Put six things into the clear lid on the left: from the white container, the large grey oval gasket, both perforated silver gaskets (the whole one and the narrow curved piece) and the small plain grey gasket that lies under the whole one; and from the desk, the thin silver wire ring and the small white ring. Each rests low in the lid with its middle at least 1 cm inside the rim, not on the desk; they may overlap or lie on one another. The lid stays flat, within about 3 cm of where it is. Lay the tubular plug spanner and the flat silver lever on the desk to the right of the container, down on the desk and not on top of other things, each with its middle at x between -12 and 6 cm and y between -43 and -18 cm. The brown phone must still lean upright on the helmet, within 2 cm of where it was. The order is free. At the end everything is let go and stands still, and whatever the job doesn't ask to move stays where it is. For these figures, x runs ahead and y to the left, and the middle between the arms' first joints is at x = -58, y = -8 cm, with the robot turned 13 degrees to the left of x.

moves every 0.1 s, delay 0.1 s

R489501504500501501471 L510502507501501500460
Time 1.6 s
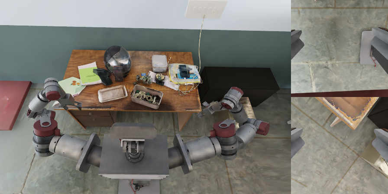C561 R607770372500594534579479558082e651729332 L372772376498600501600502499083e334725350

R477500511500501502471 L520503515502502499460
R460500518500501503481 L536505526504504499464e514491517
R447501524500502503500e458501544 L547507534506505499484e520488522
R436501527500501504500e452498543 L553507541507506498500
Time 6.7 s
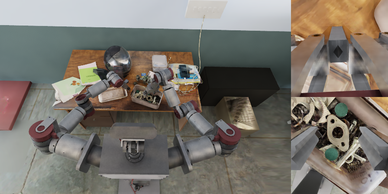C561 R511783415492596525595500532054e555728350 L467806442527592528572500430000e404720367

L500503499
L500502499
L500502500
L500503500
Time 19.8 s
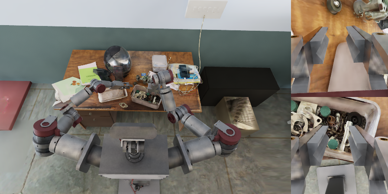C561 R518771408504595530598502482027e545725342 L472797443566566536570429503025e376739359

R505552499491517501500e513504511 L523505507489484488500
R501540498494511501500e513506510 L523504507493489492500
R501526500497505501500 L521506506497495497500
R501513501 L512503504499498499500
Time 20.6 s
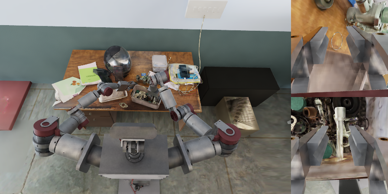C561 R520791408507598517591500459027e549727345 L484800446567562541556422528025e386741358

L505502504500500499476
L510505507500500499476
L518508511499499499488
L525509515
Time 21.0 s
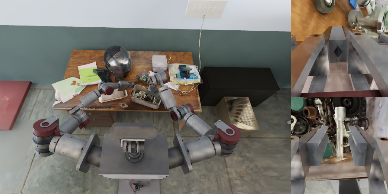C561 R520791408507598517591500459027e549727345 L485802449567562541556422528000e390739359

L522506509
L521500501
L511500499
L504499499
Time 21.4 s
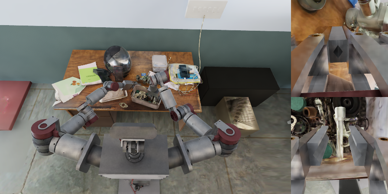C561 R520791408507598517591500459027e549727345 L493805452567562541555422528000e403733360

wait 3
L500501500
L500502499
L501502499
L500502500
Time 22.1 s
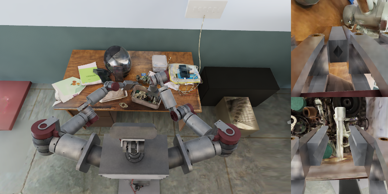C561 R520791408507598517591500459027e549727345 L493805451567562541555421528000e404733360

L500502500
L500502500
hold
L501502500
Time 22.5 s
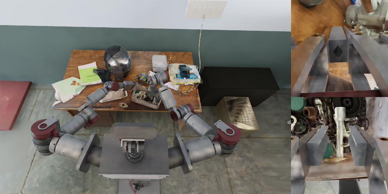C561 R520791408507598517591500459027e549727345 L493806451567562541555421528000e404733360

L500502500
L501501500
L500502500
L500502500
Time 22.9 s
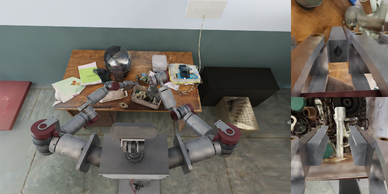C561 R520791408507598517591500459027e549727345 L493806452567561541555421528000e405732360

L500500500
L500500500
hold
hold
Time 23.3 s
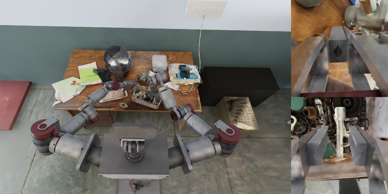C561 R520791408507598517591500459027e549727345 L494806452567561541554421528000e406732360

hold
hold
L499501499
L498500499
L495501499
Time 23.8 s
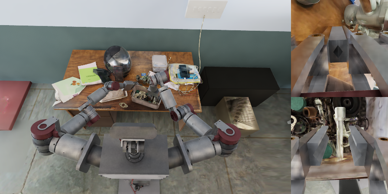C561 R520791408507598517591500459027e549727345 L494806451568561541554421528000e405732360

L494501499500500501500
L491501499499500502500
L489501498498500503500
L487501498498499504500
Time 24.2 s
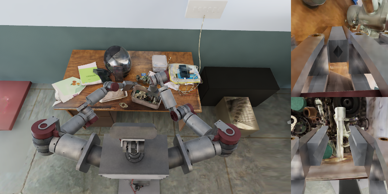C561 R520791408507598517591500459027e549727345 L492806451567563540555422529000e402734360

L485501497498499504500
L490501498
L490501499499500503500
L488501498497499505500
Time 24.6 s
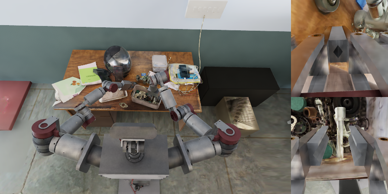C561 R520791408507598517591500459027e549727345 L487806450563567539558425532000e398735361

L489501499498499504500
L488500499498499504500
L485501498497498505500
L486501499497499505500
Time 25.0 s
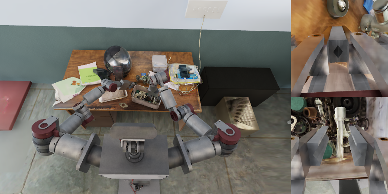C561 R520791408507598517591500459027e549727345 L482806449558573538562431537000e396733362

L487501499497498505500
L488500499497498505500
L488501499498499505500
L491500499498499503500
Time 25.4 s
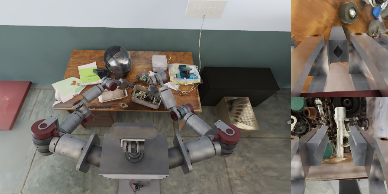C561 R520791408507598517591500459027e549727345 L477806449552577536566437541000e395732363

L492500499498499503500
L491501499498498503500
L491501499498498503500
L492501499498499503500
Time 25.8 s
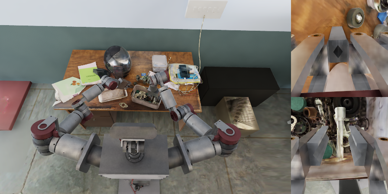C561 R520791408507598517591500459027e549727345 L474806449548580535567441544000e396730364

L494500500498499503500
L495500500498499502500
L495500499499499502500
L495500499499499502500
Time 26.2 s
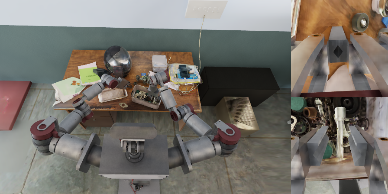C561 R520791408507598517591500459027e549727345 L471807449544583534569444547000e397728365

L495501499498499502500
L496501499
L497500499
L496501500499499501500
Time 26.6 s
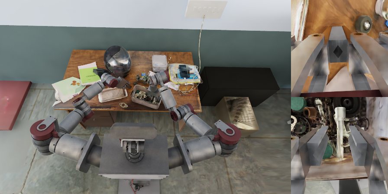C561 R520791408507598517591500459027e549727345 L470807449542585533569447549000e397727366

L497495500
L500489499
L499493500
L499498501
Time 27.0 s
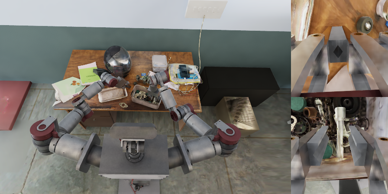C561 R520791408507598517591500459027e549727345 L468805448541585532570448550000e397726366

L499501501
L501501500
L500500500
L500500500
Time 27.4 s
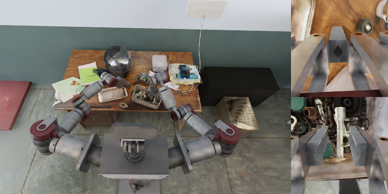C561 R520791408507598517591500459027e549727345 L468805449541586532570448550000e396726366

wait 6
R500507499499499499500 L501499500502504502500
R501513498 L501498499504509503500
R501513499 L503497498507517506500
R501514499 L503496498510523509500
R500508500500499500473 L505495498513529511515
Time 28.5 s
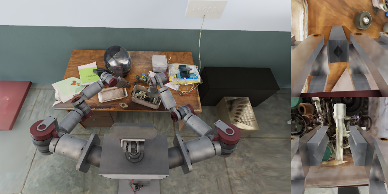C561 R520796407508598516592500460027e550728345 L468805448541586532582450530000e396726366

R500502500499500500473e506502505 L506496497515534512515
R500500500500500500485e506501506 L506498497515535513512
R501499501500500500488 L507499497515535513500
R501501500500500500488 L507500496515535513500
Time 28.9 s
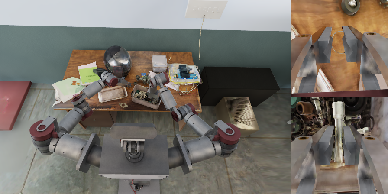C561 R520797407507598516592500460012e551729346 L470803447541586530590467472014e397724367

R500500501500500500488 L508500496516535512500
L507501497513530510500
L505503497510524509500
L504504498507516506500
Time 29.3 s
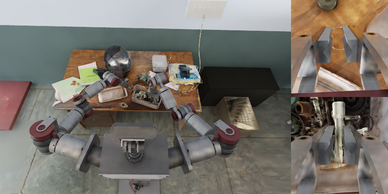C561 R520797407508598516592499460012e551729346 L473804445541587529568492427014e400723367

L502506499504509503500
L501504499502504502500
hold
hold
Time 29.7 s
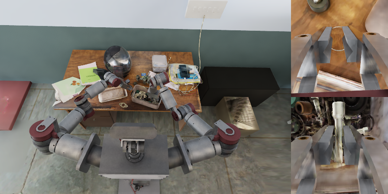C561 R520798407507598516592499460012e551729346 L474806445540587529558500419014e402723366

hold
hold
L500501500500500500486
L501502499500500500486
L502501499500500500495
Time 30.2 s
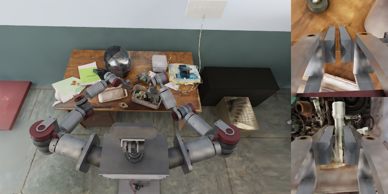C561 R520798407507598516592499460012e551729346 L474806444541587529558500419000e402723366

L501502500
hold
L501502500
L500502500
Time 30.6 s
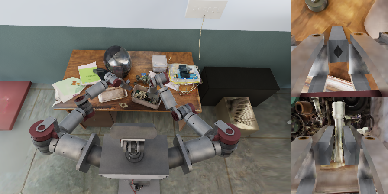C561 R520798407507598516592499460012e551729346 L474807444540587529558500419000e403723366

L500502500
hold
L500502500
L500500500
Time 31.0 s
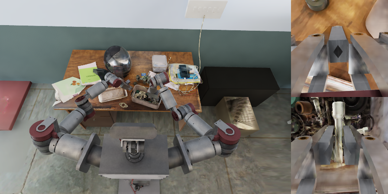C561 R520798407507598516592499460012e551729346 L474807445540587529558500419000e403723366

L500500500
hold
L500500499
hold
L499501500
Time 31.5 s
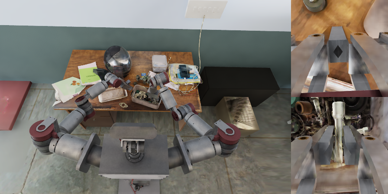C561 R520798407507598516592499460012e551729346 L475807444541587529558500418000e403723366

L500501500
L500500500500500500517
L500501500500500500517
L499501501500500500515
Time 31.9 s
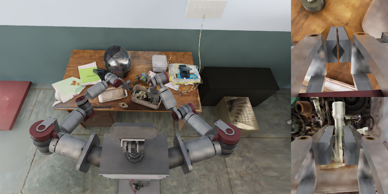C561 R520798407507598516592499460012e551729346 L476807444541587528558499418006e403723366

L500500500500500500507
L500500500500500500507
L493503508501500501507
L492499506502500501507
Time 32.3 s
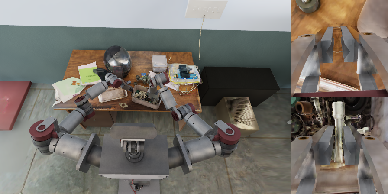C561 R520798407507598516592499460012e551729346 L476807442541587527557499418010e402724366

L501489503501499499507
L495500503500499501507
L499499500500500500507
L501499500500500500507
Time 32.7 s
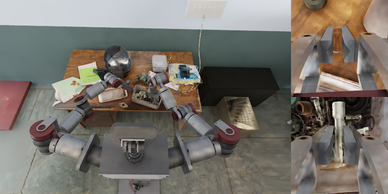C561 R520798407507598516592499460012e551729346 L475806443541587528558500418010e401724366

L499500500500500500506
L501500500500500500506
L500500500500500500507
L501499500500500500507
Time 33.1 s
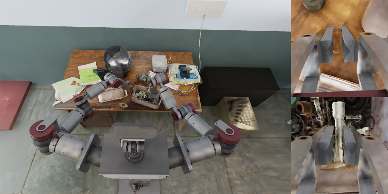C561 R520798407507598516592499460012e551729346 L475806443541587528558500418010e401724366

L499500500500500500506
L500500500500500500506
L499501500500500500507
L501500500500500500507
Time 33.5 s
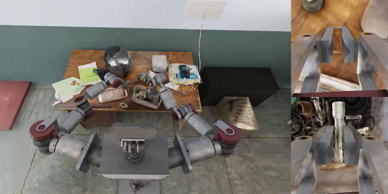C561 R520798407507598516592499460012e551729346 L475806443541587528557500418010e401724366

L500500500500500500506
L500500499500500500506
L499500500500500500507
L500500500500500500507
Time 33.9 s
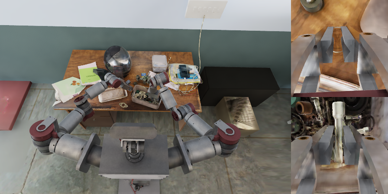C561 R520798407507598516592499460012e551729346 L475806443541587528557500418010e401724366

L500500500500500500506
R500489500501498500490 L497489500500500500506
R501479500502496500490 L495478499500500500507
R502467501507486499490 L472477495501500500507
R503457502511476498490 L448480491501500500506
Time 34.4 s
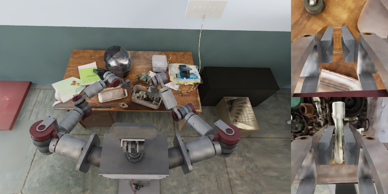C561 R521791408507598520594500467012e553730346 L473800442541587528557499418010e395724367

R528471502509481499490 L437499490501500501506
R555488502505488500490e545531509 L434516492500499501507
R569502504502494500490e555529512 L456523493499499500507
R575508506501498499490 L477524496499498500507
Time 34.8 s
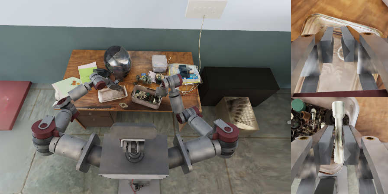C561 R535780408501595531600501493012e563739346 L450800439541587529557500418010e373729365

R575511504500499499490 L493514498500499500506
R574510504499498500490 L498504499500500500507
R571517504498500500490 L499500500500501500507
R567525503496501500490 L500500500500500500507
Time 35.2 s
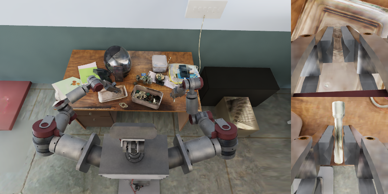C561 R564785409500595530600501498012e584748346 L447805438541587529558500418010e369732363

R549538501492503499490 L500500500500500500507
R534549500490506499490 L500500500500500500506
R519540499492504500490 L500500500500500500506
R510527498495503500490 L500500500500500500507
